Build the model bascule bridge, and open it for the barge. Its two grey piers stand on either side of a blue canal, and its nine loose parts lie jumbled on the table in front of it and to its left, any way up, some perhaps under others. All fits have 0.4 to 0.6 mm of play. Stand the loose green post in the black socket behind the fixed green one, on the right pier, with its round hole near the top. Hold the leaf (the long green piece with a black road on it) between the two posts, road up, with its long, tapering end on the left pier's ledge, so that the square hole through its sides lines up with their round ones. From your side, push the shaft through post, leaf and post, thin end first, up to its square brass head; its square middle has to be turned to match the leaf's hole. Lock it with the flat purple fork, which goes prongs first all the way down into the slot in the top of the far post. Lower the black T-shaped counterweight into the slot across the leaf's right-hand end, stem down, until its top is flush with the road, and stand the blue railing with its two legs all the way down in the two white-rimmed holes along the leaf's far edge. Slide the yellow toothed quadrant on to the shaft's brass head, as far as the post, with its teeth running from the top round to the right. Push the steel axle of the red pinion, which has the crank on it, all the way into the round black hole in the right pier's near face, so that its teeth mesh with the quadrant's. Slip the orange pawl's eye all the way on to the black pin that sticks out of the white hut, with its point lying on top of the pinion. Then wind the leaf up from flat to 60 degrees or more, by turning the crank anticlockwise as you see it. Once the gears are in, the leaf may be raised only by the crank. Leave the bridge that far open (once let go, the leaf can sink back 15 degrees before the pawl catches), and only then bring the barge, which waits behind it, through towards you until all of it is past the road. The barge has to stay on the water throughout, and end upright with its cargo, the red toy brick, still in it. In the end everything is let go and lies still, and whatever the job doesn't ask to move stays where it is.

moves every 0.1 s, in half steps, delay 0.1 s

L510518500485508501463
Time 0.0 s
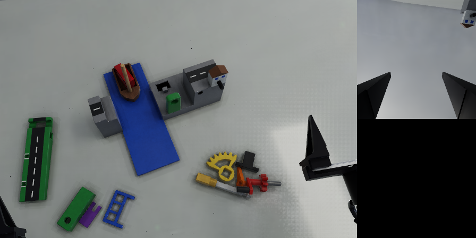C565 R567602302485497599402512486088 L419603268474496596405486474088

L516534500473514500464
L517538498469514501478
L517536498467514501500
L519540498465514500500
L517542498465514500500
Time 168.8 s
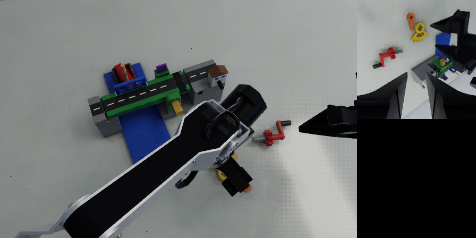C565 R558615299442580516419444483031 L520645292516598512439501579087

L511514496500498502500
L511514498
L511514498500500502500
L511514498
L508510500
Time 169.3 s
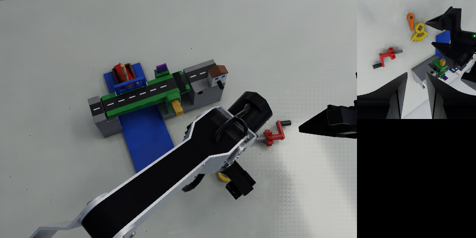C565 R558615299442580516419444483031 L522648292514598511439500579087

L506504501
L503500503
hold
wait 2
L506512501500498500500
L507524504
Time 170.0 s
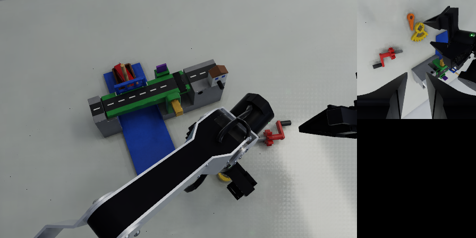C565 R558615299442580516419444483031 L523649292515598511438500578087

L506530501
L504526501
L502516500
L502514500
L502516500
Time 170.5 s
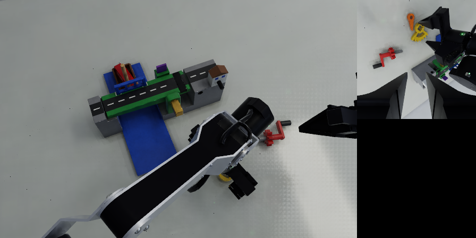C565 R558615299442580516419444483031 L524654293515598511438500578087

L502518500
L500518500
L500514498
L498508498498500502460
L498504498498500502460
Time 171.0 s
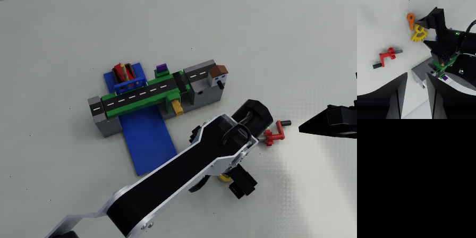C565 R558616299442580516419444483031 L525657293515598512438500578073

L498504498500500502460
L498502498500500502460
L498502498500500502460
L498504498498500500460
hold
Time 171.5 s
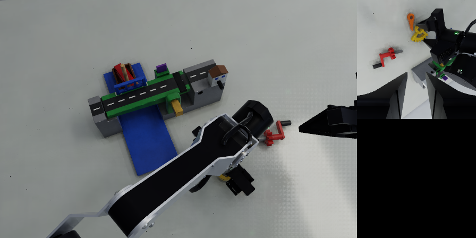C565 R558616299442580516419444483031 L525657293514598512438500578068

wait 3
L500470500
L498440500500502500490
L502446502
L504450509507510487490
L498460508506520483490
L490472506506524481490
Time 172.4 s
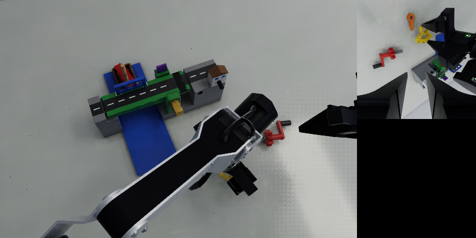C565 R558616299442580516419444483031 L525649292519598510445502584068

L485478511509526477490
L485482505511528478490
L483482502511528480490
L484480500513528480490
L481480502515526479490
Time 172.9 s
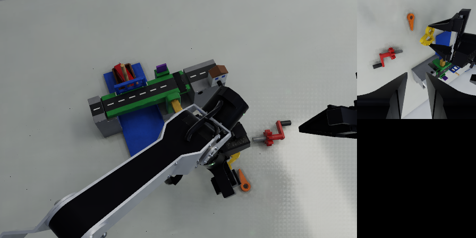C565 R558616299442580516419444483031 L522645293541591510472502596068

L480480498517526479490
L479480495519524480490
L479478493519524480490
L477478493520526482490
R472502488493492505500 L479480493520520486490
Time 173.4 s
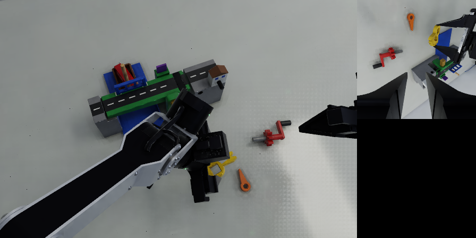C565 R558616299442580516419444483031 L519642292556582511494491599068

R444502475486484507500 L481482494517516487490
R427500467484478509500 L486482491515516487490
R426500467484478509500 L483482492517516487490
R427500467484478509500 L483482492519516488490
R429500468484478509500 L484482490517514487490
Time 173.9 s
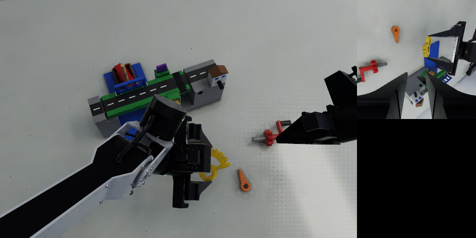C565 R543616292436577498425437479031 L516639290566574513507477597068

R429502468484478509500 L484482488519514488490
R429504468486480509500 L482484490519514490490
R435506471488482508500 L484484490519514490490
R459504482493488505500 L489488495512508492490
R470514489497494503500 L491488496510506494490
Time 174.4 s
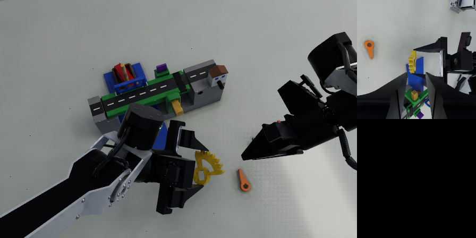C565 R528617286434572480432431477031 L513636287574566514516463591068

R471520493 L493488494510506494490
R472522488 L493488496510506494490
R478520487498496500500 L493490496509506496490
R482516490 L494490499509504496490
R483512492 L494490499507504495490
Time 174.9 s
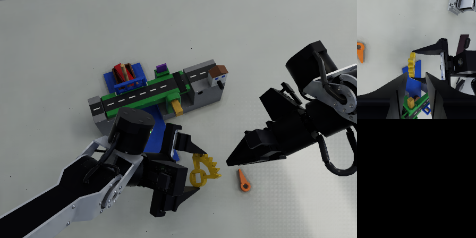C565 R524621284433571479432430477031 L511636286576563514519457588068

R485512493 L496490499507504497490
R485512493500496502500 L496490499505502497490
R487512493 L496490499505502497490
R487510493 L496490499507504497490
R491506494 L498492502505502497490
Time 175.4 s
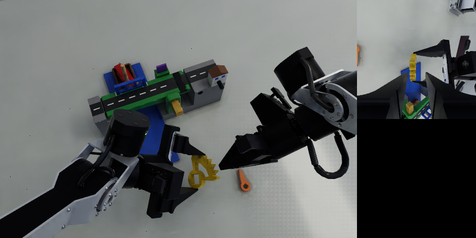C565 R521623284433571478433430477031 L511635285577562514521455587068

R495502497 L500492502
L498494502
L498494502
L500494502
hold
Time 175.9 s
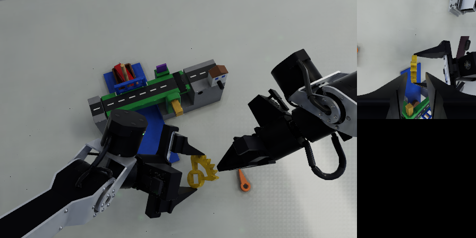C565 R521623283433571478433430476031 L510634285578561514521453586068

hold
hold
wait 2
R491512494500500502500
R486520491501502504500
R485524486
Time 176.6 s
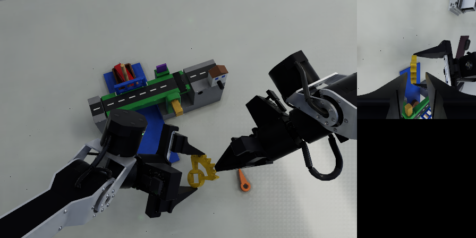C565 R519625283432570479434429476031 L511634285578561514521453586068

R488518489
R492510492500498502500
R493508494
R491510496
R491512496
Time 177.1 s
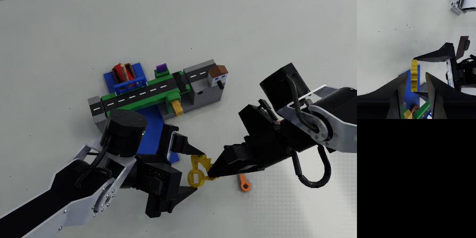C565 R516628281431570479435428476031 L511634285578561514521453586068

R491512494
R493510494
R495506497500500500469
R498504498500500500469
R498500498500500502483
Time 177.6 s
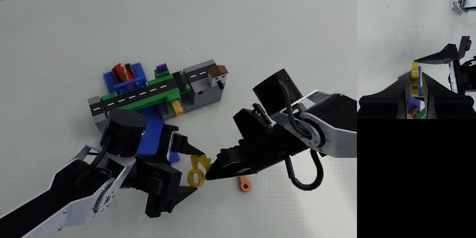C565 R515631281432570479434429476012 L510634285578561514521453586068

R497496497499500504489
R497496497499498504489
R498496500502498502489
R498496500
R498496498
R498496498
hold
L500500500500500500515
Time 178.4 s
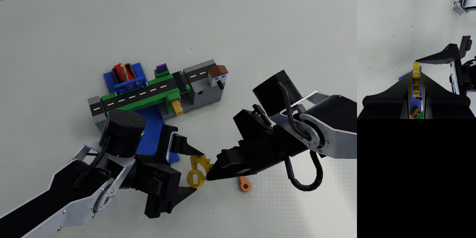C565 R515631281432570479434429477012 L510634285578561514521453586068

L500500500500500500515
L500500502502500500512
R505506505
R503504505
R503504503
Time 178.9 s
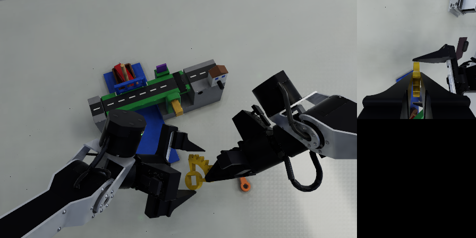C565 R514630280431569478435428476012 L510634285578560514520453586082

hold
L477484495
L451466489
L450460493
R499500504497504497490 L447480482
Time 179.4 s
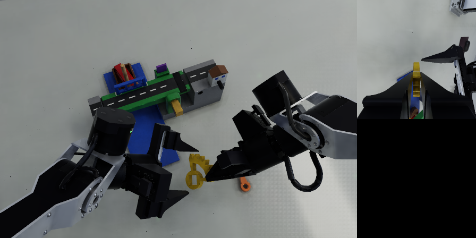C565 R515630280431569478435428476012 L504629285578561515521452585082

R498500508495508497490 L440502468
R498500508495508497490 L440514466
R495500511492512492490 L442518464
R494500517491518488490 L441522460
R493500515489518487490 L440528458
